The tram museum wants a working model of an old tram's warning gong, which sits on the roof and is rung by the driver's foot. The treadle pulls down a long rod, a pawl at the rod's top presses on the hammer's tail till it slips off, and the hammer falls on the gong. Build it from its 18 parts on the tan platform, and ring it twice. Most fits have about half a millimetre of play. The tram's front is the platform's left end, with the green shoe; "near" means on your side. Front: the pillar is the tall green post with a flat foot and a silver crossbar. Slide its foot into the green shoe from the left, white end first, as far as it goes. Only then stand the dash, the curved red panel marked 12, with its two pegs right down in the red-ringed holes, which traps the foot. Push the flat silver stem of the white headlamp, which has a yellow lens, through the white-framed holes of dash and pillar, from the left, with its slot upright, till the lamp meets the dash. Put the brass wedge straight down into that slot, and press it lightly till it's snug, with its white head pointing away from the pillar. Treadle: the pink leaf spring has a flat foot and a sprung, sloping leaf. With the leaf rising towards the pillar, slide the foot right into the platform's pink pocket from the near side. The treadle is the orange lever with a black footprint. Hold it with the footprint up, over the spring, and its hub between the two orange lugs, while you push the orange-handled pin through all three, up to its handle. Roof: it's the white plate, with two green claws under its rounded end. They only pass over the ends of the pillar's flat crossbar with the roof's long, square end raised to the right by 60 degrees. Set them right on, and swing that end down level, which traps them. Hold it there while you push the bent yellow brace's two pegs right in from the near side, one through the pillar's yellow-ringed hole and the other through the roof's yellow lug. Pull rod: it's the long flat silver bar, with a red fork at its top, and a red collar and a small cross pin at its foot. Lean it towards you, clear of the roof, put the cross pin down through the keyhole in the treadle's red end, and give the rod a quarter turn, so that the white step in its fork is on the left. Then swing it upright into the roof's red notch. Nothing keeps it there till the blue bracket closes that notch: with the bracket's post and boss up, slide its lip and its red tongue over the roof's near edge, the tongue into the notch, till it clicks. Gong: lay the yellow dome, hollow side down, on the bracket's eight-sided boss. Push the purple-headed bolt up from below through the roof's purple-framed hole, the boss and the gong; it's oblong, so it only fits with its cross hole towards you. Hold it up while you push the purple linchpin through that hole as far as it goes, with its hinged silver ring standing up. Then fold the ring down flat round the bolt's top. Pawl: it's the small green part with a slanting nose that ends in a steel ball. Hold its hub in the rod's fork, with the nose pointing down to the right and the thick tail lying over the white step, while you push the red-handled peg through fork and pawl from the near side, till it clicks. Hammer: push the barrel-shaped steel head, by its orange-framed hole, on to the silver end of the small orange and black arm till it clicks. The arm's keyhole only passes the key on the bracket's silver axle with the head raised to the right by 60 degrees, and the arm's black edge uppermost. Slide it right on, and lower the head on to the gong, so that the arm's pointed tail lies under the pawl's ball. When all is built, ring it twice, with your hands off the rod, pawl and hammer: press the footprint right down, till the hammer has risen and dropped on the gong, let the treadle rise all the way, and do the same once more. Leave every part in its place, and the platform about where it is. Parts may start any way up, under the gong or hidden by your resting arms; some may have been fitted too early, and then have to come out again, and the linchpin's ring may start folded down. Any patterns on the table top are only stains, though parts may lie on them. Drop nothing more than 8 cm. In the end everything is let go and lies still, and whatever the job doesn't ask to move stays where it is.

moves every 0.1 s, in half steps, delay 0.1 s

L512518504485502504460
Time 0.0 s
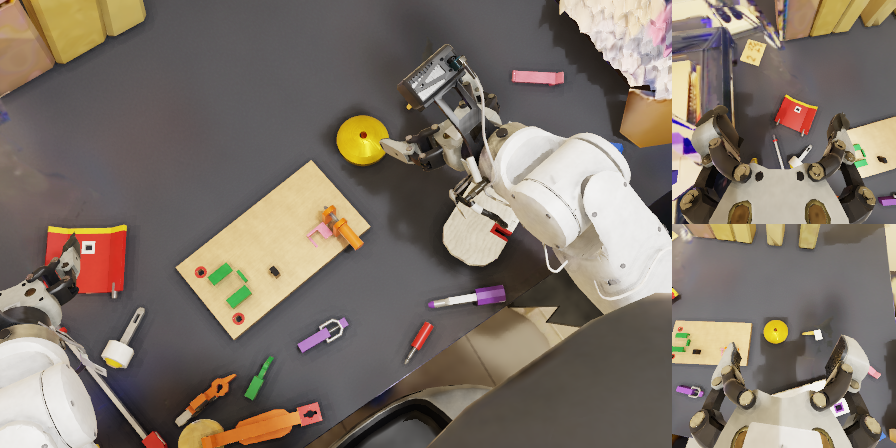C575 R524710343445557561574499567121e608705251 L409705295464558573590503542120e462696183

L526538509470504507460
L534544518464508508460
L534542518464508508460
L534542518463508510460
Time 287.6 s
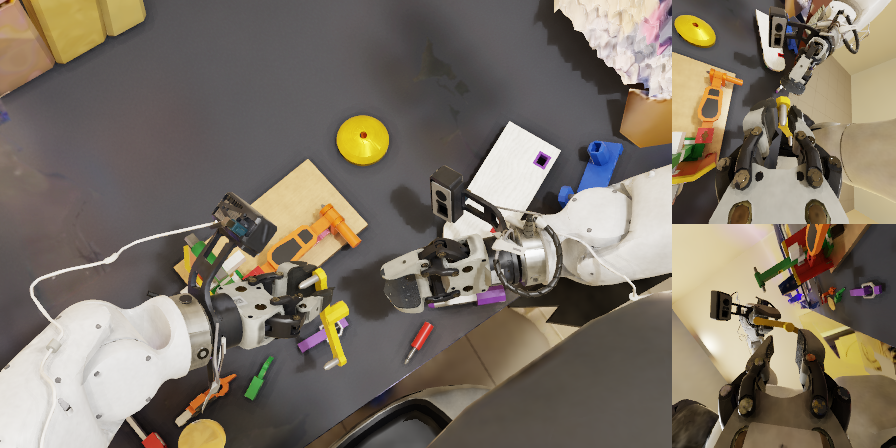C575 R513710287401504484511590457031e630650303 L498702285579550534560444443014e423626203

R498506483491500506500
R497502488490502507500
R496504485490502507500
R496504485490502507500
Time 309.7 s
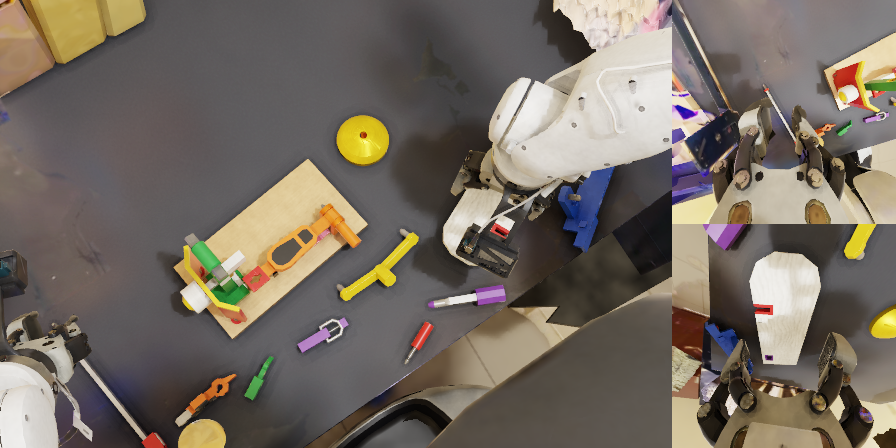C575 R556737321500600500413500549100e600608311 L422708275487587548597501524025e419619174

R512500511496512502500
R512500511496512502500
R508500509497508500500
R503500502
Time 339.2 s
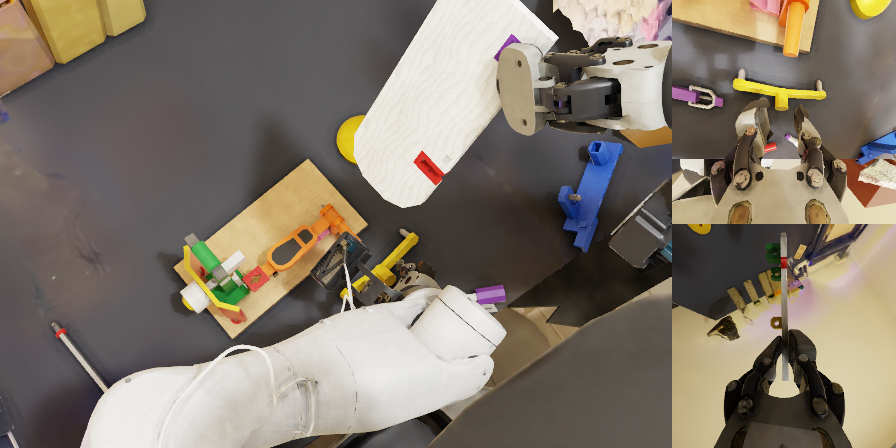C575 R530620307427561530435449444009e648616284 L519743296484589544563475573032e465647243

L498514506
L498508503
L499510502
L499512504
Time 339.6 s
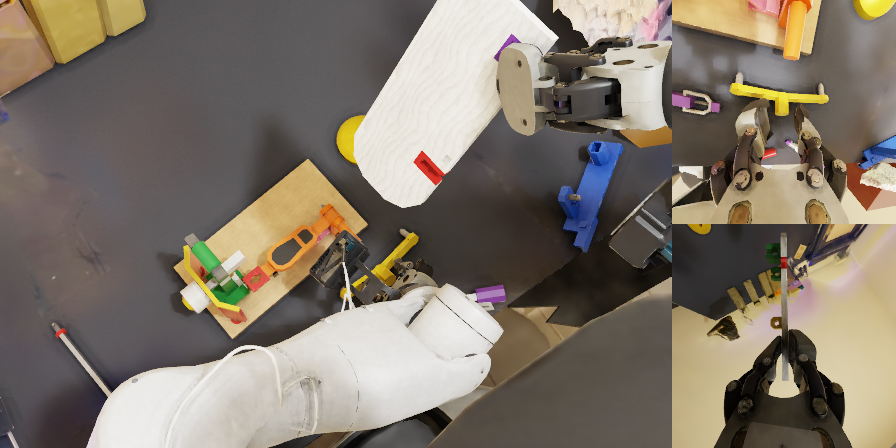C575 R530620307427561530435449444009e648616284 L519745297484588544563475573032e466648242

L498514506
L498508503e499516494
L500504500e498512496
hold
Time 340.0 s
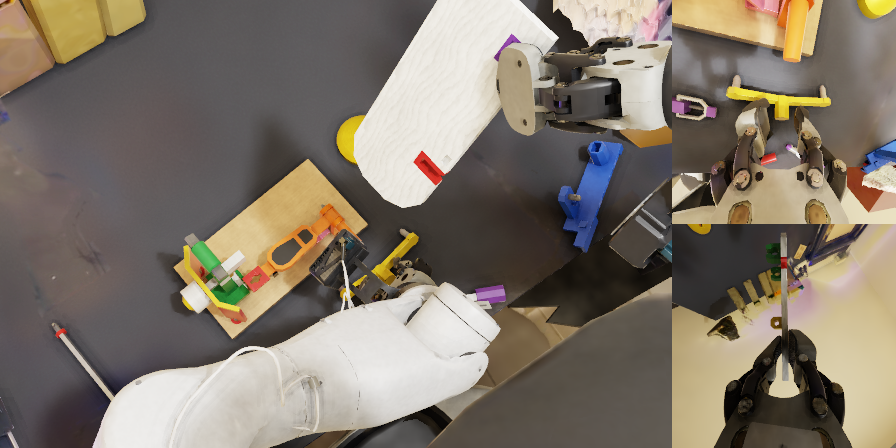C575 R530620307427561530435449444009e648616284 L518747297484589544564475573032e466650242

hold
hold
hold
L499500502502500501468
L499500502502500501468
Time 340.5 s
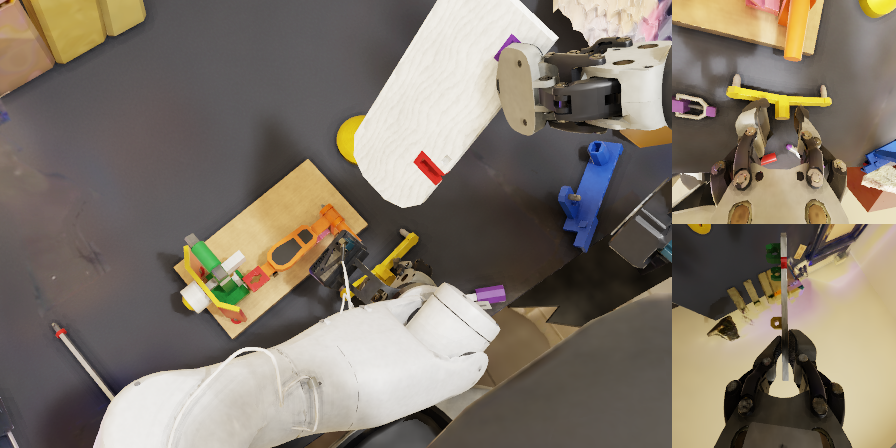C575 R530620307427561530435449444009e648616284 L518747298484588544563475573019e466650242

L500500500500500500481
L500500500500500500482
L500500500500500500482
L500500500500500500482
L500478500
L500454500
L500440503
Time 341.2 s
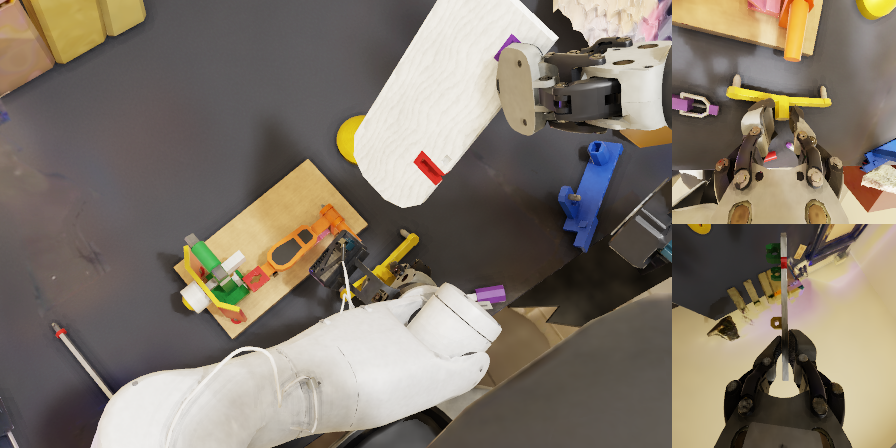C575 R530620307427561530435449444009e648616284 L518743297484589544563475573018e465648242

L500440503
L500464503
L500486503
hold
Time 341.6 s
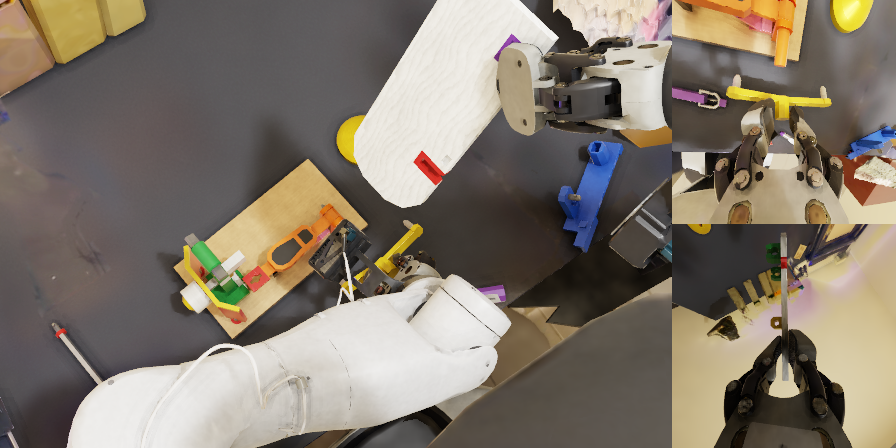C575 R530620307427561530435449444009e647615284 L519736298484588544563475573018e462644242

hold
R474512505500498497492 L479492482505504504490
R446524512499494494492 L458484463510508507490
R437534518498494493492 L449482452508510509490
R460526513496496495492 L468488466505506506490
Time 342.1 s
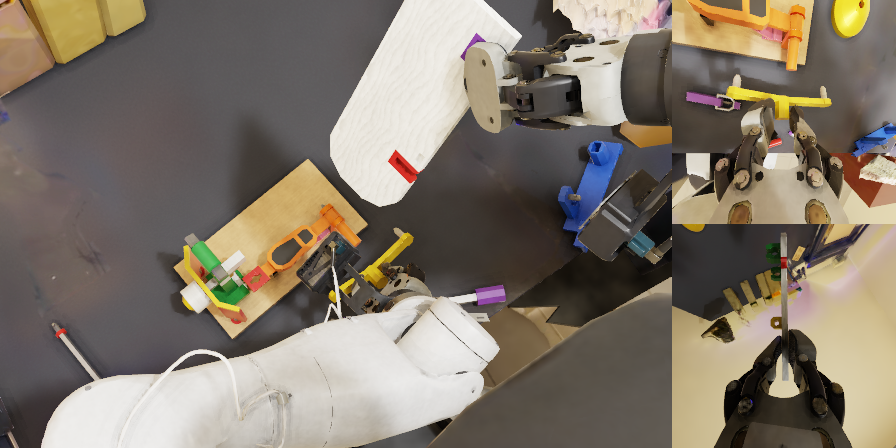C575 R521623309426562528436450442009e644607283 L512733292483585549567474569018e457642240

R459526512498496493492e469440492 L468488469506506505490
R444526515498494493492e453426492 L459484462510510507490
R439534522499496492492 L447482450510510510490
R460526513496496495492 L468488466506506505490
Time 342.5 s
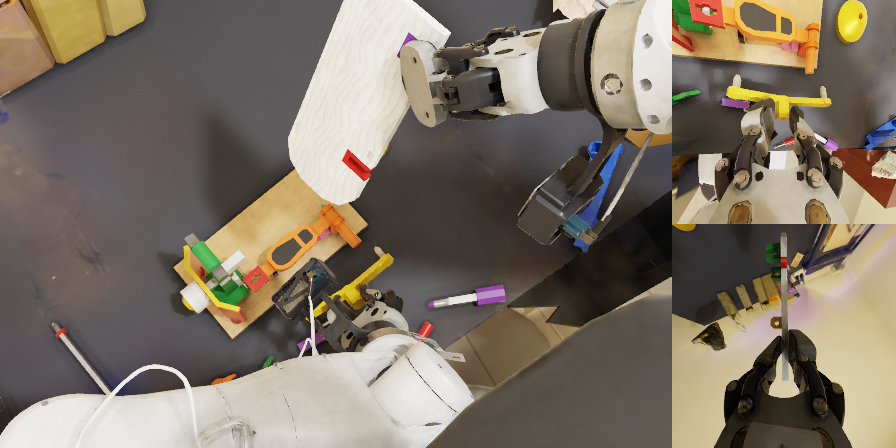C575 R511627312428565525436452440009e636595284 L505730285482581556572473563018e450638236

R458526509496496495492 L466490469504506505490
R445526514496494495492 L455484466505510506490
R435532517498492493492 L444482458507510508490
R458524513498496496492 L463488472504506505490
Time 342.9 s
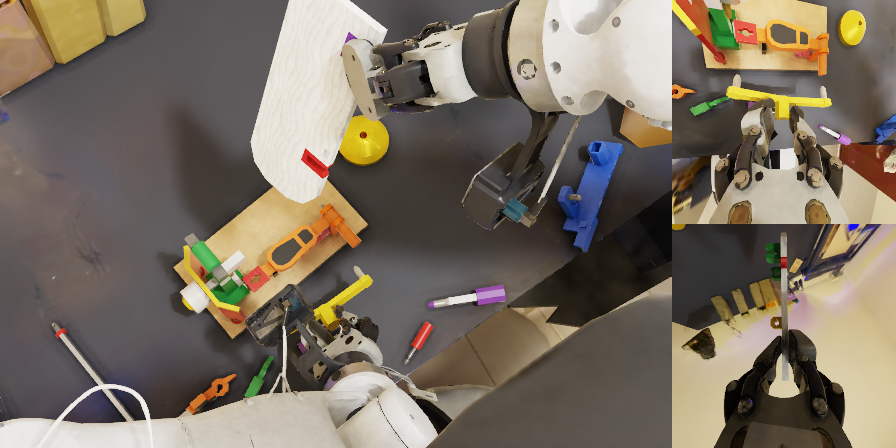C575 R501632314429567520437453438009e625589287 L497727279482578560577473558018e443634232

R458526506497496498492 L460488477501506506490
R444530501497494498492 L447482478502510507490
R436540502495494496492 L432482471501512508490
R438544493494496498492 L432482474498512509490
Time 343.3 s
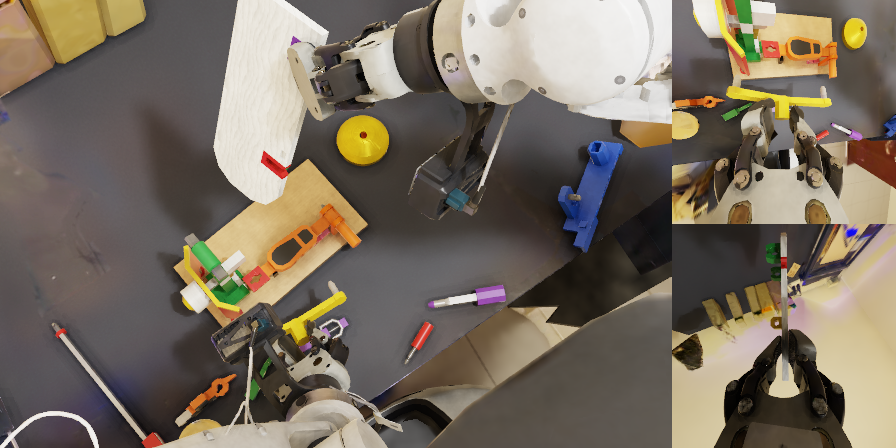C575 R490637315429569517439453436009e614586291 L487724274483576563582475552018e436627225

R442546484493498500492 L428480479497510510490
R442546477493496500492 L426478482498510509490
R465530486 L453488490498506506490
R473532480497500500492 L452488491498506506490
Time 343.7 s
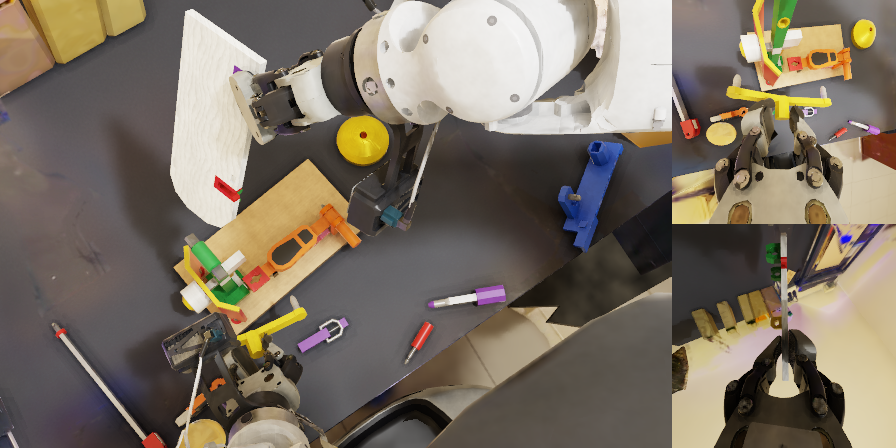C575 R480645313429569513440450437009e603585295 L475721271483576563586481546018e431616215

R467540470498504503492 L443484490498510506490
R466556459498502503492 L424480488497508508490
R478560456500506503492 L425480494494508508490e487448440
R490562450502510504492 L423480500494508508490e493452442
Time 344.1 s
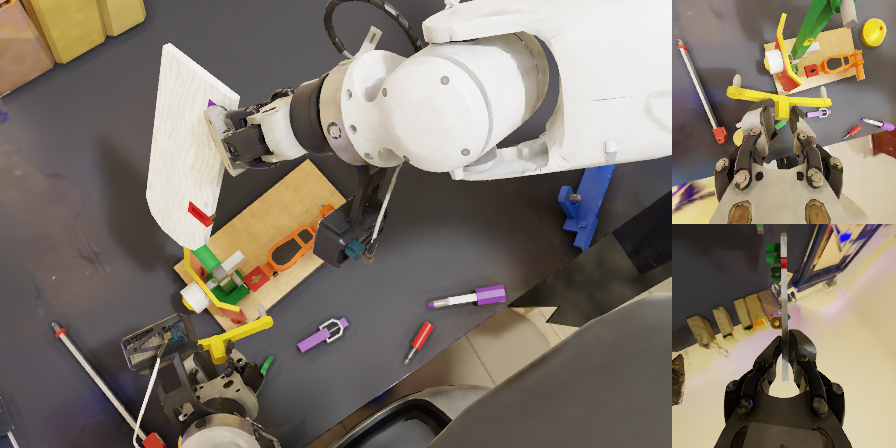C575 R474653307427566517439448440009e596586297 L464718269486578562591485539018e429607207

R495562446505510504492 L422480504495508506490
R502562447508510503492 L424480508492508507490
R508560446508512503492 L423480513491506506490
R510562443508514503492 L422480517492506507490
